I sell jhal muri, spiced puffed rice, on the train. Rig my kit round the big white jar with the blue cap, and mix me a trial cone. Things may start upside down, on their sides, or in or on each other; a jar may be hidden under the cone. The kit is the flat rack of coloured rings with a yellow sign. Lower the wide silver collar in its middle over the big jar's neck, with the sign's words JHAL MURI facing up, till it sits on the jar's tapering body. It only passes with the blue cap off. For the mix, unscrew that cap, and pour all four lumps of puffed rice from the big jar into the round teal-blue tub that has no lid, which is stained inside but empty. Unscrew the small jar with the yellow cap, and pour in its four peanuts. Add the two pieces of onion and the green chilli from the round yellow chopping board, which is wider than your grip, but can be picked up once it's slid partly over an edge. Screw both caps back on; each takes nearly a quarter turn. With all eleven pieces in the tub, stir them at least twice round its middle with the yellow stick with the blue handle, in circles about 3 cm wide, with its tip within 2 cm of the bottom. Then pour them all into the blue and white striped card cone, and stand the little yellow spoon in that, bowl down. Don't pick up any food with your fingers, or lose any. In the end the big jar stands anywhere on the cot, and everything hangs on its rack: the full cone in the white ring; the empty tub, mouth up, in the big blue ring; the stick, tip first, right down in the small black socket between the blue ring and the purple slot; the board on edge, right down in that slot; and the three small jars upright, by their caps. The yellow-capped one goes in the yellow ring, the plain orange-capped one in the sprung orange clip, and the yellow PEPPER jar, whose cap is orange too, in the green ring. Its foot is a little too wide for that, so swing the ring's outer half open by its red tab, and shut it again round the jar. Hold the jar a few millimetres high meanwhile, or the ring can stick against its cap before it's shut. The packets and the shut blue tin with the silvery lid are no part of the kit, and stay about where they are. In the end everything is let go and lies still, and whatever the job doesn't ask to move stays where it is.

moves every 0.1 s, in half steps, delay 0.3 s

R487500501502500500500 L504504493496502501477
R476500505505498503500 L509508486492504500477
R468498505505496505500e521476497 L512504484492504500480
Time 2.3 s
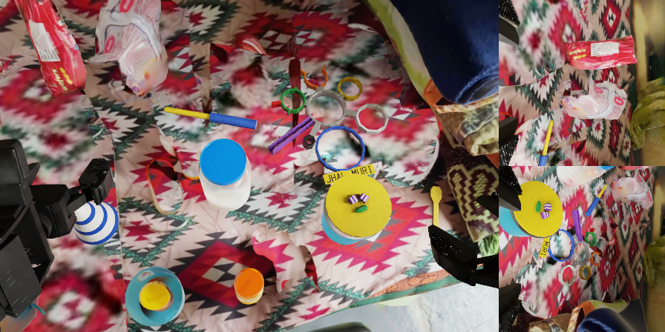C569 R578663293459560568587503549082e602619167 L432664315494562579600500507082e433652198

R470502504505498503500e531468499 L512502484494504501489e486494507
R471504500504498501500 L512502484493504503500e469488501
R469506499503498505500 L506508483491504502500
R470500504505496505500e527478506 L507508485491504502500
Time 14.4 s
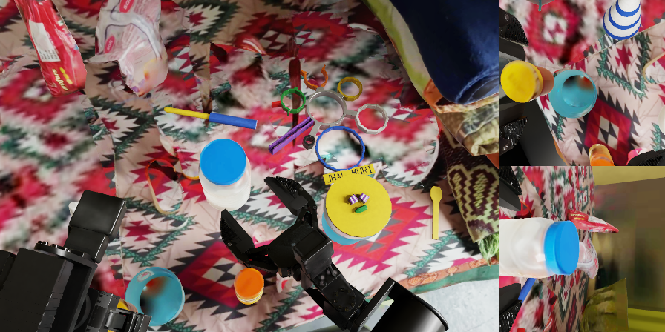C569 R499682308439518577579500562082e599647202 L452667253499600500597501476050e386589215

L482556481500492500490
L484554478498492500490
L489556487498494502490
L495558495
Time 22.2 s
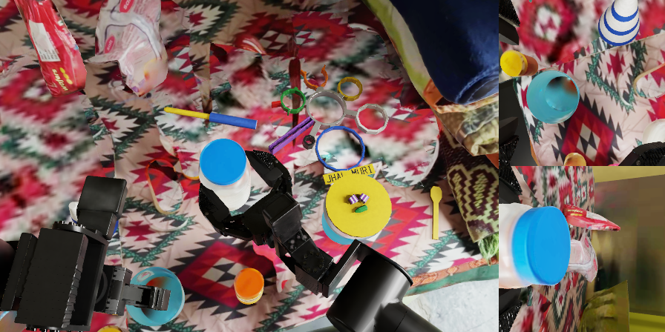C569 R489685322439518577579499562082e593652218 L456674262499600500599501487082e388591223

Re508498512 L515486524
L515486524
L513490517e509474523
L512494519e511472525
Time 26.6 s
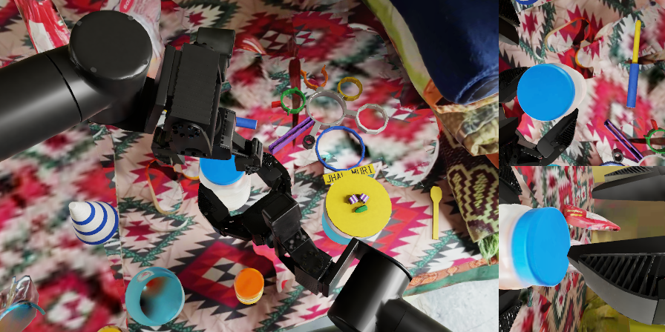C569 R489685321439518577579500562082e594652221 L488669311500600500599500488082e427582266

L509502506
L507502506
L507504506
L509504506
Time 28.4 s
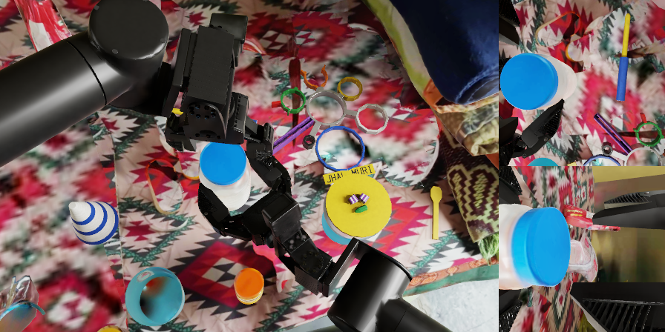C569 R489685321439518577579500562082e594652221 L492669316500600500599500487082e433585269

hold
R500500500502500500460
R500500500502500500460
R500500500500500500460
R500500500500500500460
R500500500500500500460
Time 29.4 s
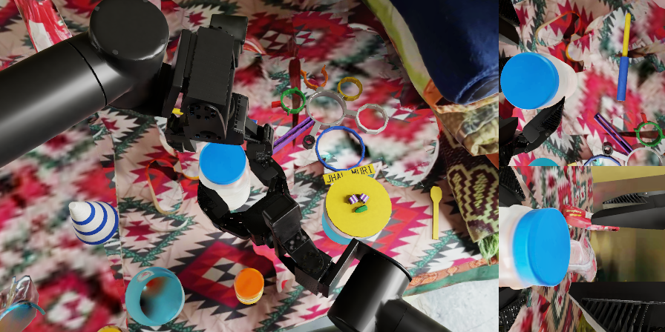C569 R489684321439517578579500562074e594652221 L492669316500600500599500487082e433585269

hold
L502514500
L502524500
L500528498
L498522500
L498512500
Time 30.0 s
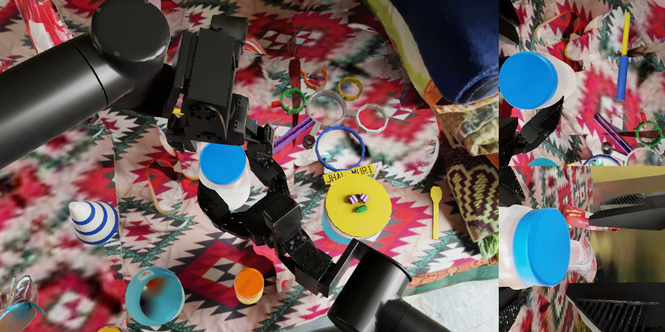C569 R489684321439517578579500562074e594652221 L493671316500600500599500487082e433586269

L500510500
L500514500e502518498
L500516500e502522498
L502516498
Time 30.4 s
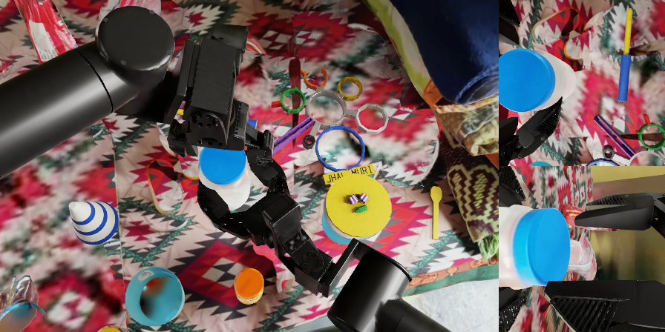C569 R489684321439517578579500562074e594652221 L493674316500600500599500487082e434589269

L500512500
L500506500
hold
hold
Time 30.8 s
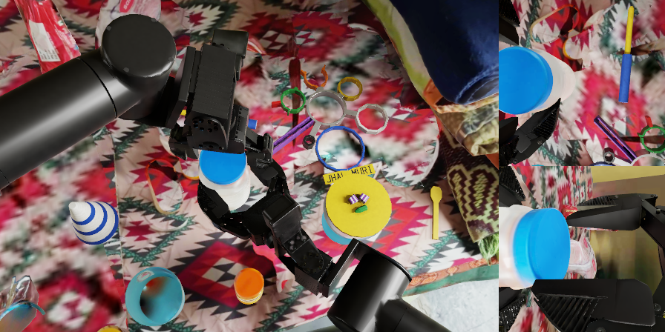C569 R489684321439517578579500562074e594652221 L493678316500600500599500487082e434591268

hold
L500500500500500500460
L500500500500500500460
L502500500500500500460
L502500500498500500460
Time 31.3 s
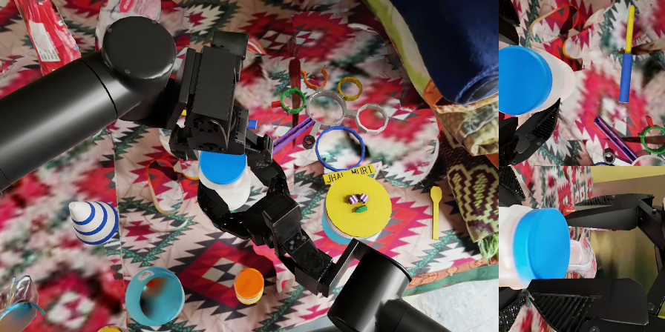C569 R489684321439517578579500562074e594652221 L492678316500600500599500487080e434591268

L502500500498500500460
L502500500500498498460
hold
hold
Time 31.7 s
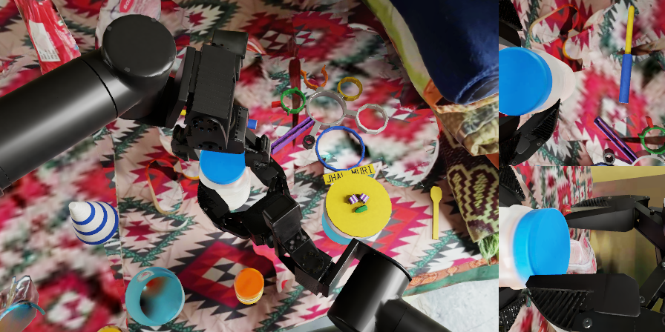C569 R489684322439517578579500562074e594652221 L492678316500600500599500487077e435591268

hold
hold
L502502498500480500490
L502502498500460500490
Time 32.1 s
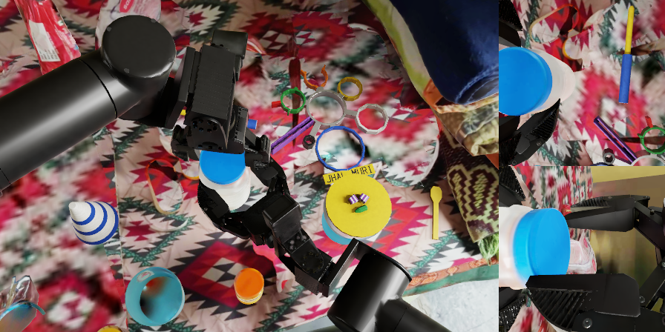C569 R489684322439517578579500562074e594652221 L492678316500600500599500487077e434592268

L500500498498450500490
L500500498498450498490
L500500498500452498490
L500500498500452500490
L501500496498452500490
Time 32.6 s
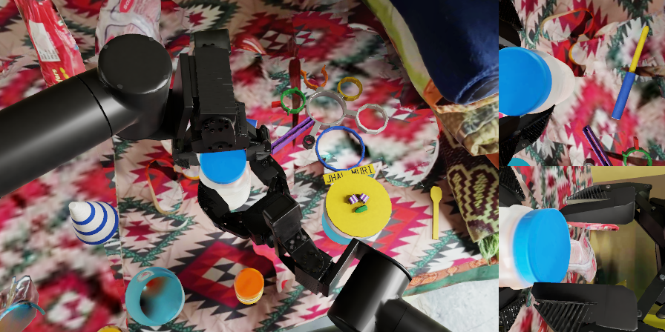C569 R489684322439517578579500562074e594652221 L492678316500600500598500520077e429594266

L501500496498452500490
L500500498500452500490e494528488
L500500498500452500490e498530491
L501500496500452498490
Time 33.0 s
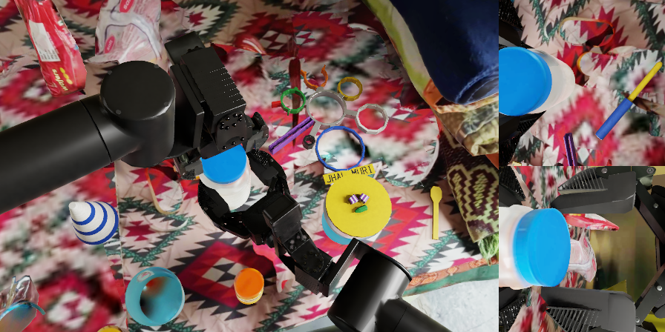C569 R489684322439517578579500562074e594652221 L493678316500600500585500553077e426597264

L501500496500452500490
L501500496498452500490
L500500498498452500490
L500500498500454500490
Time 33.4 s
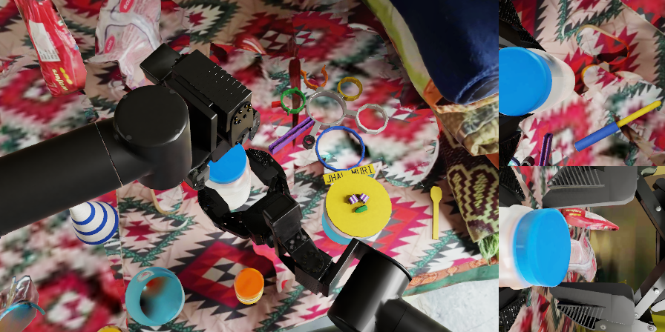C569 R489684322439517578579499562074e594652221 L493678316500600500561499579077e427602263

L500500498500454502490
L501500496498452502490
L501500496498452500490
L500500498498472500490
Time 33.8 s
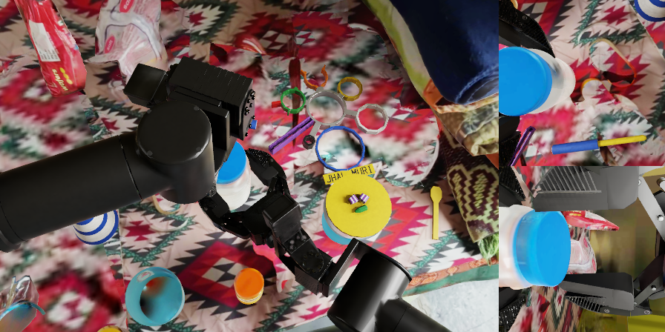C569 R489684322439517578579499562074e594652221 L493678316500600500530499595077e430605263

L500500498498492500490
hold
hold
hold
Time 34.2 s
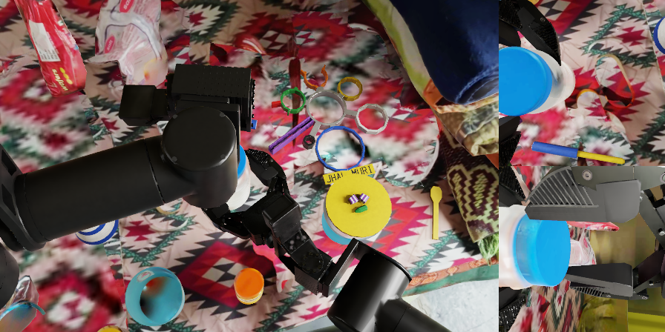C569 R489684322439517578579499562074e594652221 L493678316500600500509500600077e434606264

L500486498
L500472498
L500454498
L500448500
L500466502
L497484505e497478505
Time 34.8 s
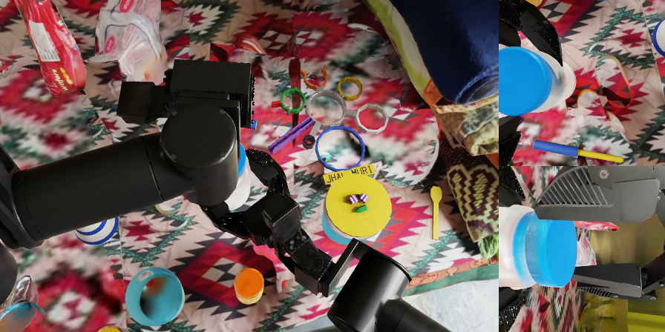C569 R489684322439517578579499562074e594652221 L493673316501600499509501600077e434604265

L498496500e497486503
L496496501
hold
hold
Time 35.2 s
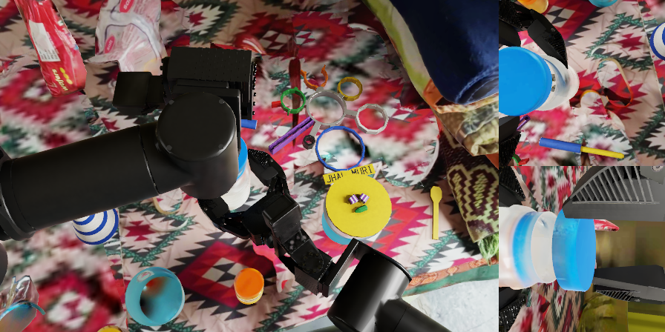C569 R489684322439517578579499562074e594652221 L493669316501600499509501600077e433601266

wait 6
L489500504500496500490
L478500507500492500490
L472500508500490500490
L472500508500490500490
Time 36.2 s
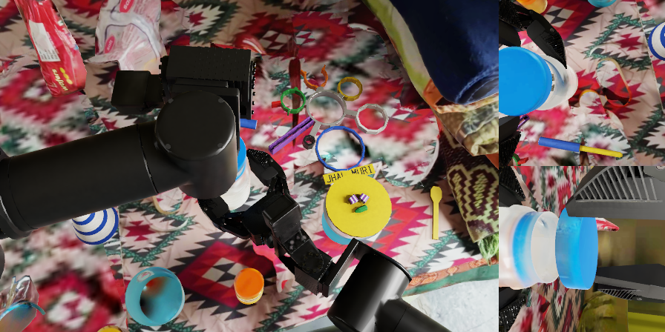C569 R489684322439517578579499562074e594652221 L492669316501600499508501600077e432600266

L472500508500490500490
L472500508500488500490
L472500508500488500490
L480500506500492500490
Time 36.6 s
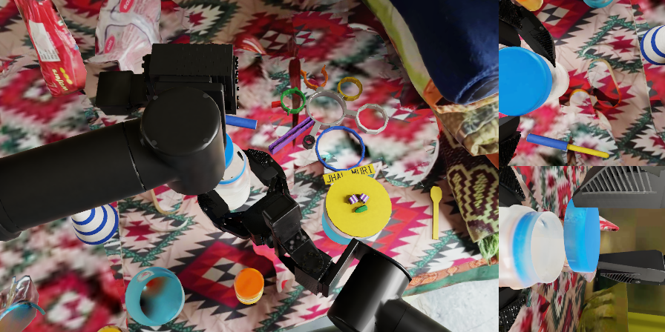C569 R489684322439517578579499562074e594652221 L486669317500600499502501600077e430600265

R500496500 L478500505500492498490
R500494500 L476500507500492498490
R500492500 L472502506500490500490
R500490500 L474502504500490500490
